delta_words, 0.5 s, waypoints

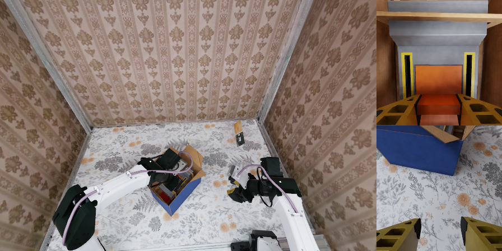R 172 707 303, -63 71 33, 47 1 88, 42. L -76 779 365, 24 93 27, 76 -1 -65, 36. Camera 896, -1 74 67, 100 1 0

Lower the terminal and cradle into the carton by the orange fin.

R right 0 tipaway 0 open 1 L right 1 down 14 tipnear 1 close 36
